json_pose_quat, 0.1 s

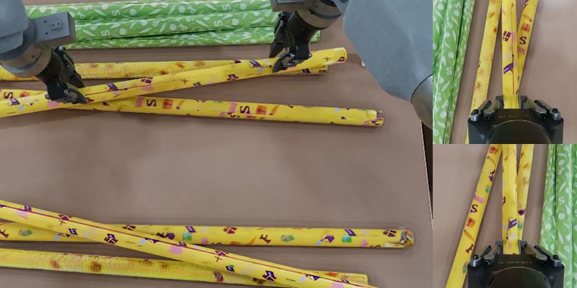R 669 -85 52, 4 27 -96, 97 23 11, 26. L 588 256 50, 16 -21 -96, -97 -23 -11, 26. Camera 94 -9 979, 40 2 -92, 5 -100 0
{"right": {"position": [0.669, -0.085, 0.052], "rotation": [0.067, -0.609, -0.781, -0.121], "gripper": 0.026}, "left": {"position": [0.588, 0.256, 0.050], "rotation": [0.034, 0.773, -0.621, 0.129], "gripper": 0.026}}

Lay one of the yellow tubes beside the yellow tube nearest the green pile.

{"right": {"position": [0.668, -0.086, 0.051], "rotation": [0.064, -0.609, -0.781, -0.117], "gripper": 0.017}, "left": {"position": [0.589, 0.255, 0.052], "rotation": [0.037, 0.772, -0.620, 0.132], "gripper": 0.017}}
